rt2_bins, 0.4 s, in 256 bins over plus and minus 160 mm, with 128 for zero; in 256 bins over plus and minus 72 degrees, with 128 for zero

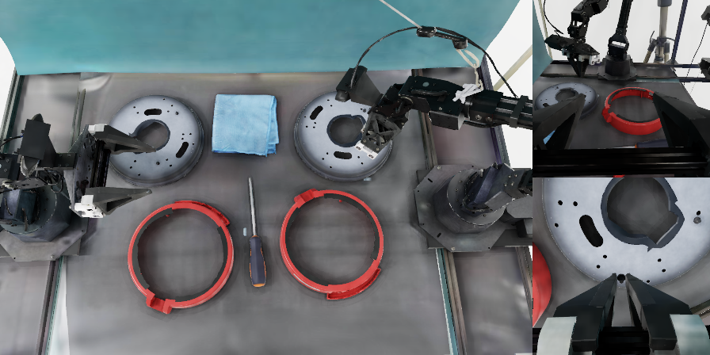R 140 -261 105, 7 10 -99, 83 -56 0, 6. L -3 174 296, -1 -100 1, -100 1 6, 69. Camera -263 -14 958, 34 -2 -94, -2 -100 1

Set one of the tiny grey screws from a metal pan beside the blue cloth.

0 102 197 133 128 127 151 255 128 128 128 128 128 128 2
